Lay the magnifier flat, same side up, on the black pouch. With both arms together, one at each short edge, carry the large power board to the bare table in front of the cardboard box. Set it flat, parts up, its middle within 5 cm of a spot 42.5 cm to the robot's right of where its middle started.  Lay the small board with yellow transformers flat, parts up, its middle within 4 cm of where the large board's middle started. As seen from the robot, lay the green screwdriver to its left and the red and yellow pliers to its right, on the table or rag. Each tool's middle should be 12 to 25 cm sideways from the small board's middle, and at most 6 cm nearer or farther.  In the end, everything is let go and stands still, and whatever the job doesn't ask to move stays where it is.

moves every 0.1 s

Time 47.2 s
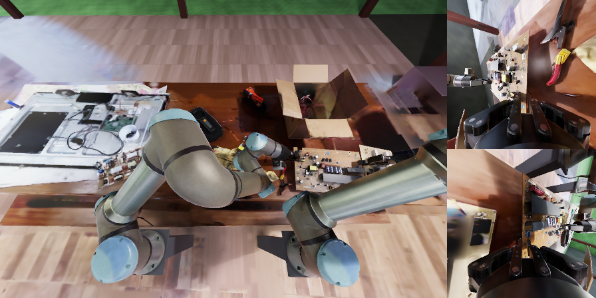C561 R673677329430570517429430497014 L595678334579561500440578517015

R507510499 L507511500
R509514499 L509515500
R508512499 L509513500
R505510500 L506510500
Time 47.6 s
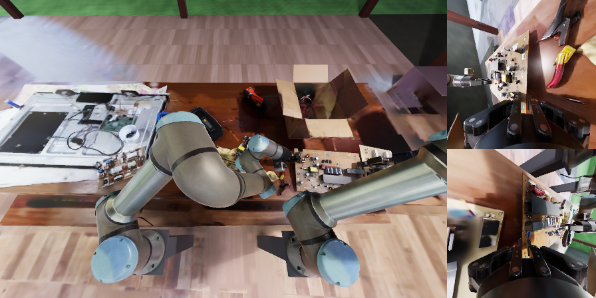C561 R675681329430570517429430497014 L598682334579561500440578517015

R503508500 L503508500
R500505500 L501505500
R500503500 L500502500
R500501500500500500514 L500500500500500500514
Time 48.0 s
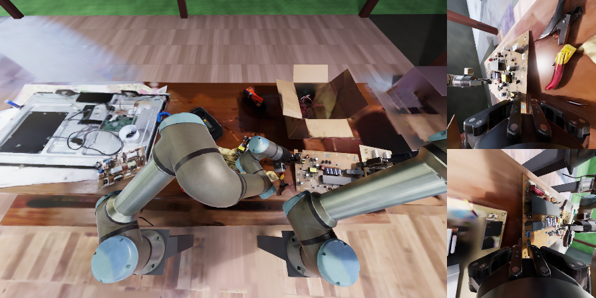C561 R676683329430570517429430497014 L598684334579561500440578517015

R500500500500500500508 L500500500500500500507
R503500500500500500508 L498500500500500500507
R505500499 L496500501
R507500499 L493499501
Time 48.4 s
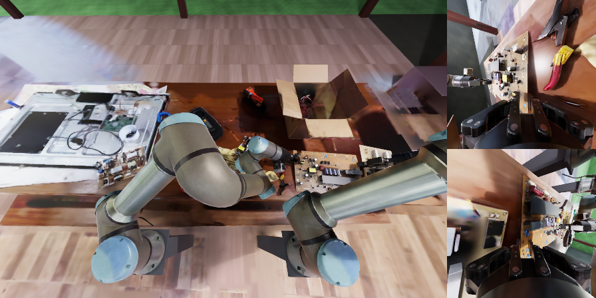C561 R677683329430570517429430497022 L597685334579562500439578517022

R508500498 L492497502
R509499499 L492496501
R509499498 L492495501
R508492499 L492490501
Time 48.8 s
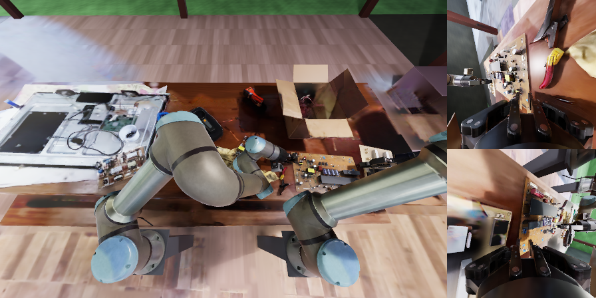C561 R680682328430570517429430497022 L595684334579561500439578517022

R508485498 L492482502
R508471499 L492470502
R510461499 L491462502
R510456499500500499540 L491456501500500500540
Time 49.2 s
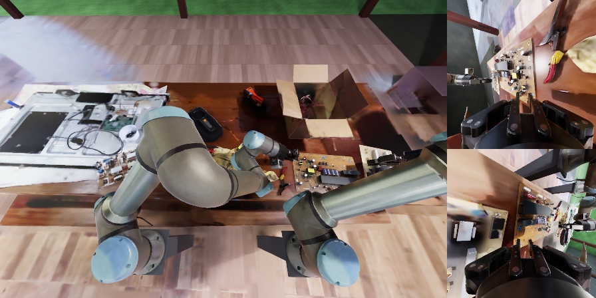C561 R682672328430569517429429497023 L592673334579561500440578517023

R510457498500500499540 L491456501500500500540
R508462498500500500540 L492462501500500500540
R507467499500500500540 L493467501500500500540
R504481500500500500540 L496481501500500500530
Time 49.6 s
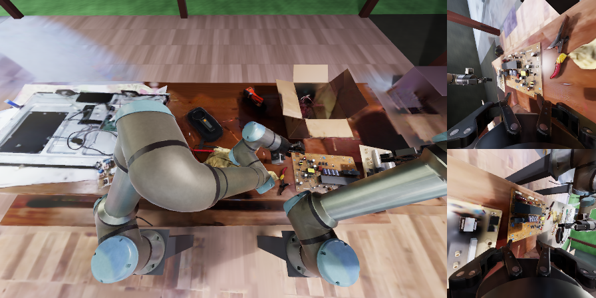C561 R685660328430569517429429497066 L589661334579561500439578517070

R503491500500500499527 L498491501500500500517
R501499499500500500515
hold
hold
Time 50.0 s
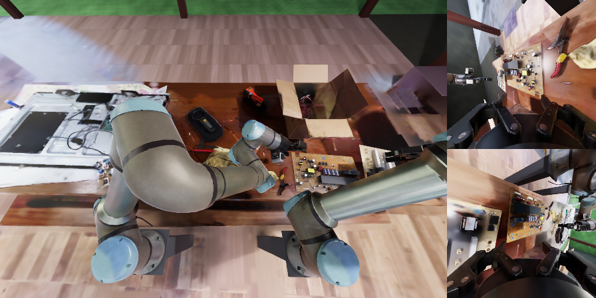C561 R685659328430570517429430497087 L589659335579561500439578517080

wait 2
L499501501501500500500
L496504505502500503500
L490509511503500507500
L483514517504501512500
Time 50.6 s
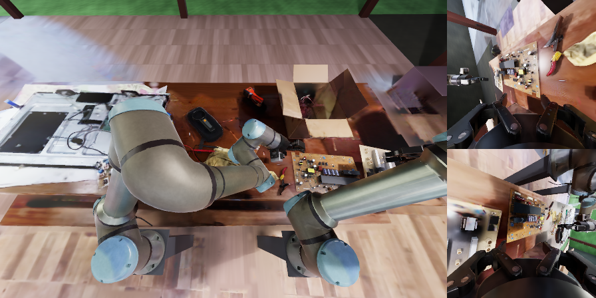C561 R685659328430570517429430497087 L587661336577564501437575518080

L477515522506502515500
L470517524507503518500
L462518525507504520500
L455518524507505522500
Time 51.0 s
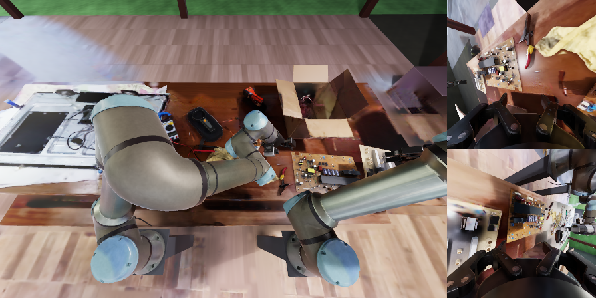C561 R685659328430570517429430497087 L575669345558581504421555527080

L449517523506506523500
L444515520505508524500
L440511517503509524500
L438507513502511524500
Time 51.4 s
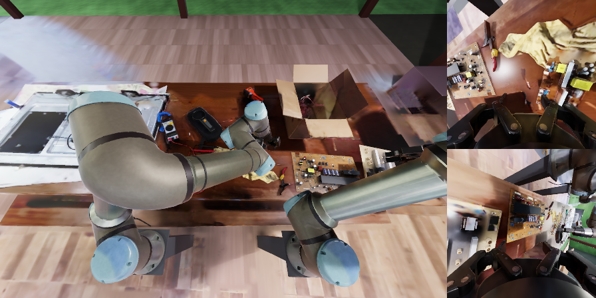C561 R685659328430570517429430497087 L555674352532595504412528538080

L439503510501511522500
L442500507500511520500
L448498504499509518500
L456496502499508515500
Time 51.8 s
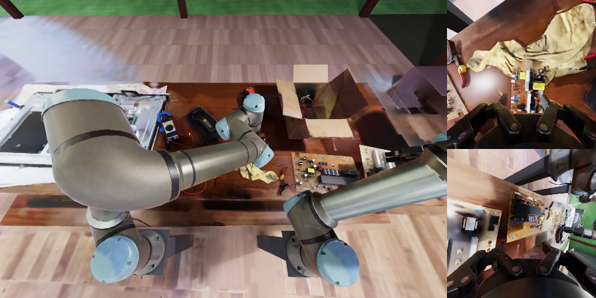C561 R685659328430570517429430497087 L534675354508600501413506549080

L467496501499507511500
L479496501499505506500
L491498500499502503500
L498498500
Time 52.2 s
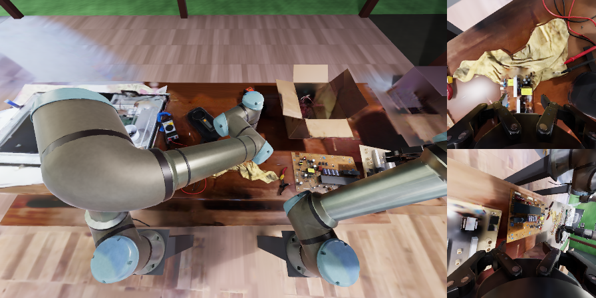C561 R685659328430570517429430497087 L527674354500600499416500554080

hold
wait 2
L501504500
L501509500500499500500
L501514500500498500500
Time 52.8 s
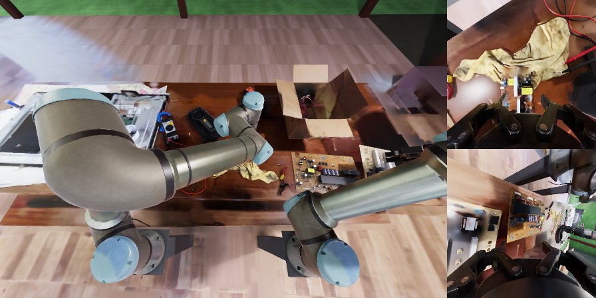C561 R685659328430570517429430497087 L527675354500600500415500553080

L499517499
L499517499
L499516499500499500500
L500516499
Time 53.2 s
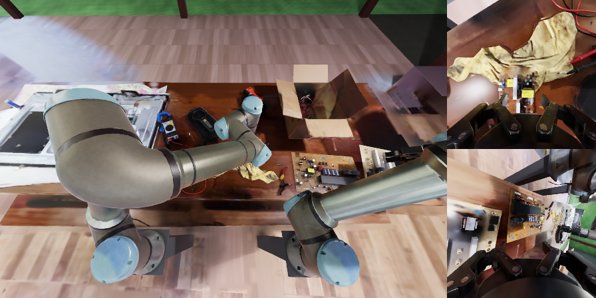C561 R685659328430570517429430497087 L527680354500600500415500552080

L500516499
L499516499
L499515499
L499513499
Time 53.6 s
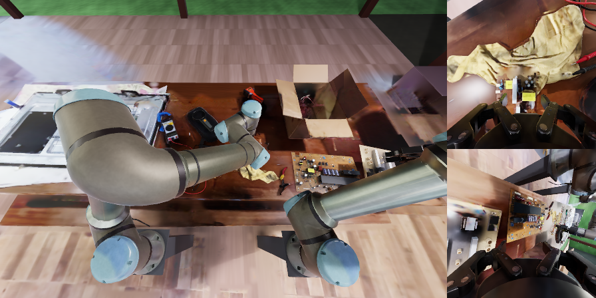C561 R685659328430570517429430497087 L528685354500600500414500551080

L499511499
L499508499
L499506499
L499504500500500500460
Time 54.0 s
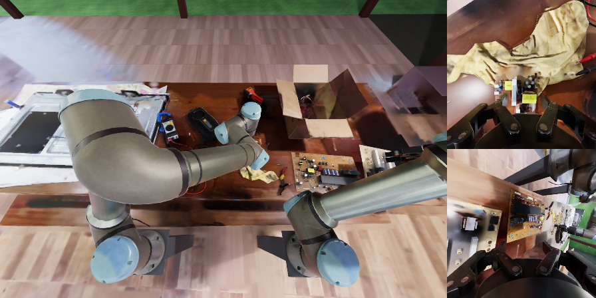C561 R685659328430570517429430497087 L528687354500600500414500551080

L499502499500500500460
L499502499500500500460
L499501499500500501460
L499501500500500501460
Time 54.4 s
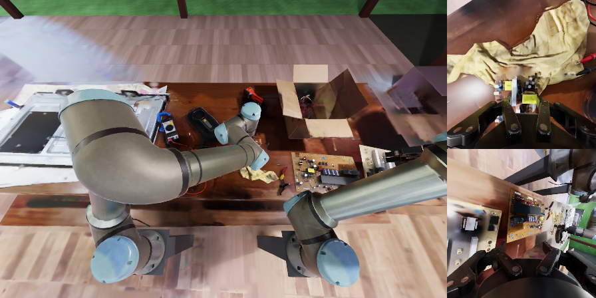C561 R685659328430570517429430497087 L528687354500600500414500551056

L499501500500500501460
L499489500499500500460
L499477499
L500468500
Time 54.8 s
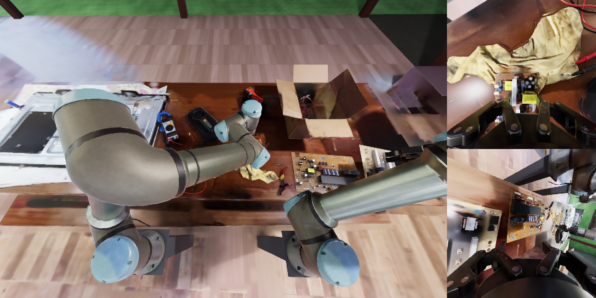C561 R685659328430570517429430497087 L527683354499600499414500551056

L501468501
L501480501
L501490500
hold
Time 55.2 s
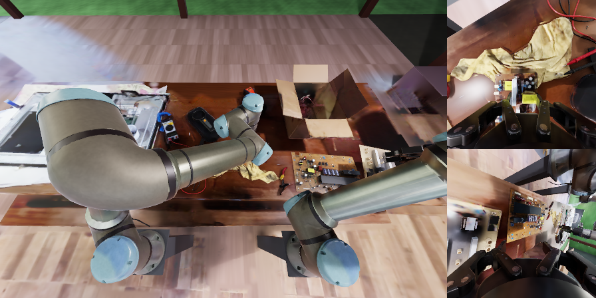C561 R685659328430570517429430497087 L527676354500600499414500551056

hold
L500499497501499500490
L500500488501495500490
L499503476500491500490
L498505463500486500490
L496506454500483500490
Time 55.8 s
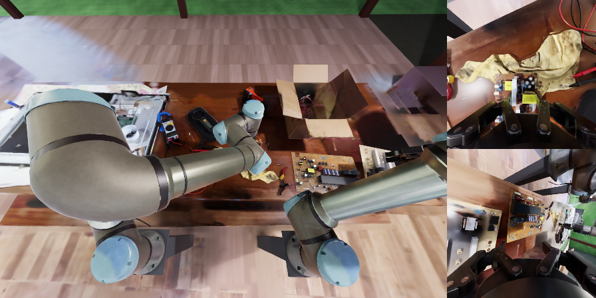C561 R685659328430570517429430497087 L527677344500600500409500540056

L493506448500480500490
L490507448500480500490
L487508449500480500490
L486508453500481500490
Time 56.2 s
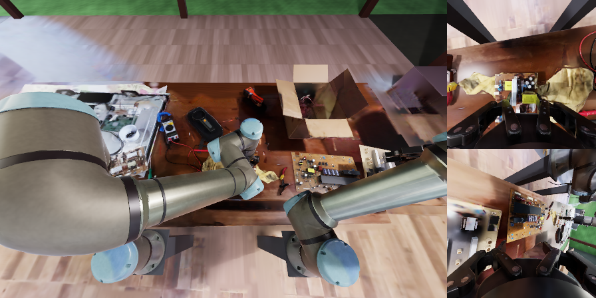C561 R685659328430570517429430497087 L523680326500600500401500517056

L486507459500483500490
L489506468500487500490
L492504480500492500490
L496502492500496500490
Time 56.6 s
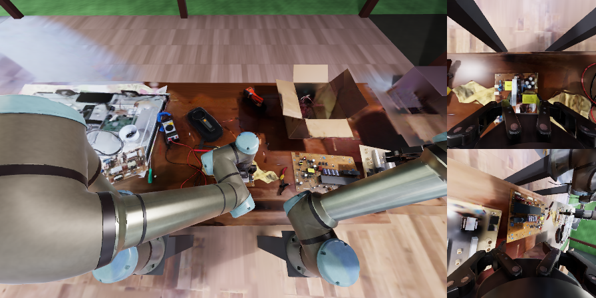C561 R685659328430570517429430497087 L520682315500600500400500502056

L499500498
hold
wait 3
L500505500
L500510500
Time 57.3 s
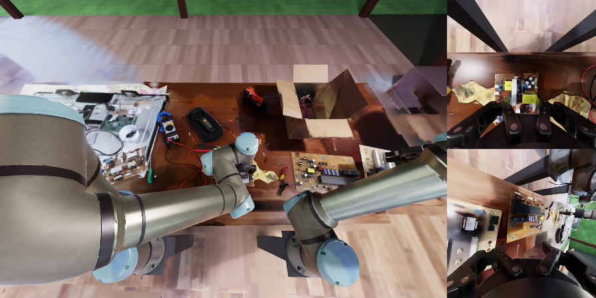C561 R685659328430570517429430497087 L520682315500600500400500501056

L500512500
L499511500
L499507500
L499505500
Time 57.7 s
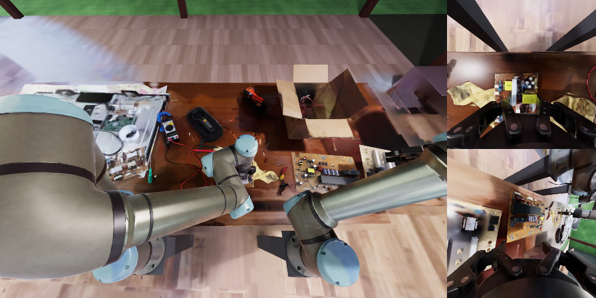C561 R685659328430570517429430497087 L520685315500600500400500501056

L499502500500500500522
L499502500500500500522
L499502500500500500522
L499502500500500500514
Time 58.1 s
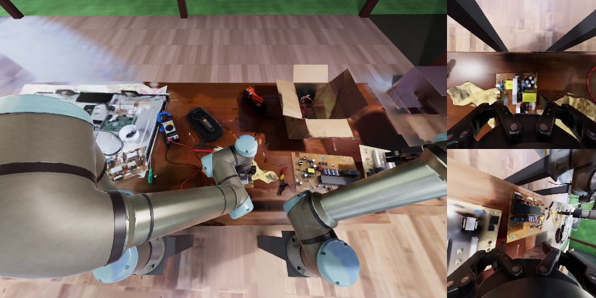C561 R685659328430570517429430497087 L520686315500600500400500501077

L499494500
L500487500
L500472500
L501463500
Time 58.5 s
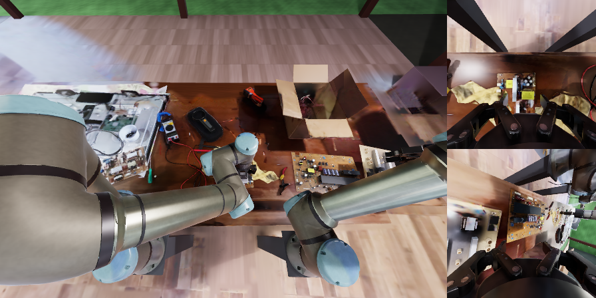C561 R685659328430570517429430497087 L519680315500600500400500501078

L501458500500501500460
L502460500500501500460
L502475500500500500462
L501488500500500499479
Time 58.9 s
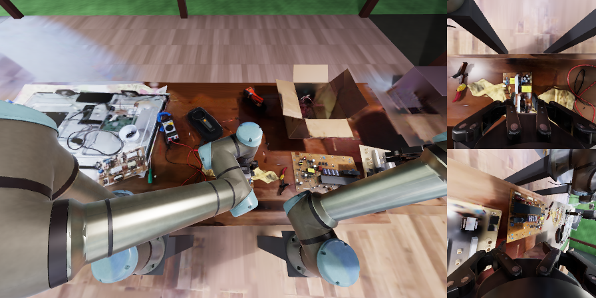C561 R685659328430570517429430497087 L519669315499600500400499501040

hold
hold
hold
hold
L491498505501499500500
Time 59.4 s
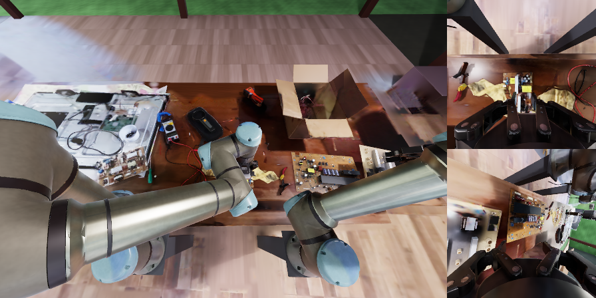C561 R685659328430570517429430497087 L519668315500600499400500501038

L464494516503498499500
L426490529505496498500
L388488534507494498500
L360491529508492498500
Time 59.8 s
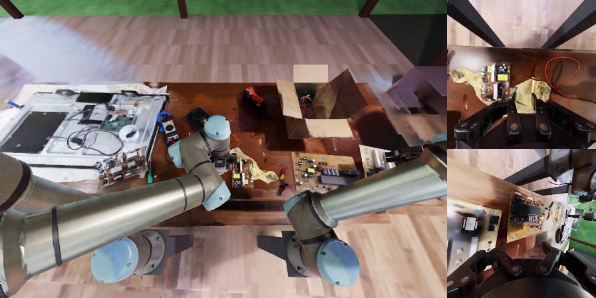C561 R685659328430570517429430497087 L491665324502600506400502496038

L342497515510490499500
L395500505506493500500
L397505492507493501500
L392512481507493502500
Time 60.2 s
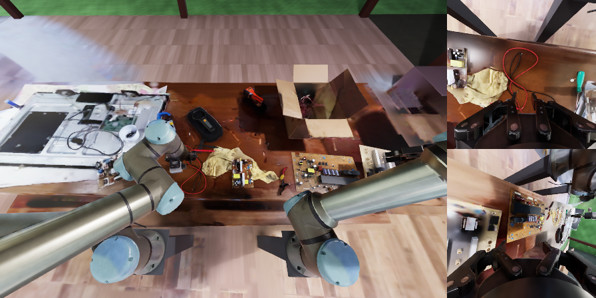C561 R685659328430570517429430497087 L448666325501599515401503486038

L402512481507494502500
L418514475506494502500
L427517470505494503500
L415522461506493503500
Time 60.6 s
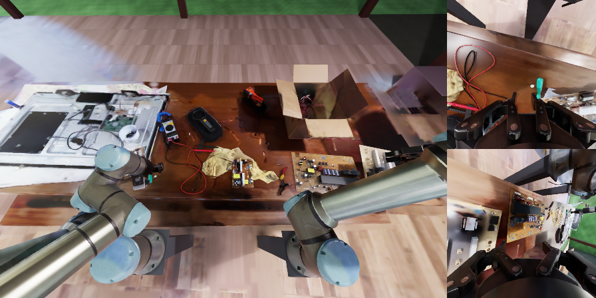C561 R685659328430570517429430497087 L414672315496597523402501478038

L450515474504496503500
L478507487
L495501497
hold
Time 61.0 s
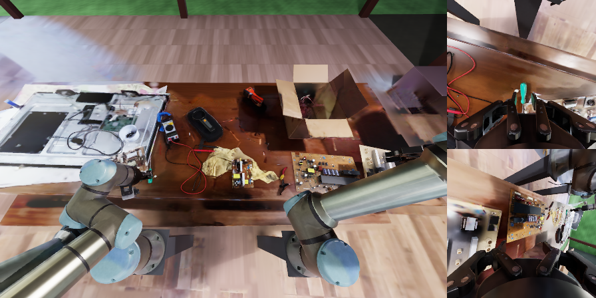C561 R685659328430570517429430497087 L405674310493597525403500476038

hold
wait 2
L499504501496500499500
L499507503492499498500
L499512505487499496500
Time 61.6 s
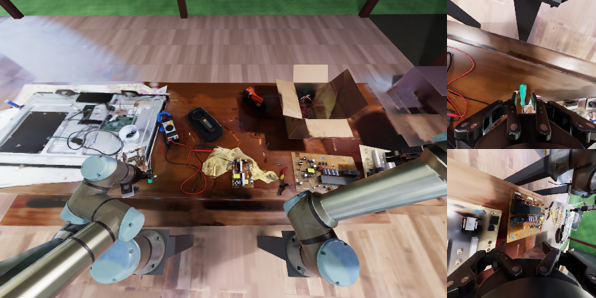C561 R685659328430570517429430497087 L405676310495598519403500475038

L499513505486499496500
L498515505486500496500
L499515504488500497500
L499515503492500498500
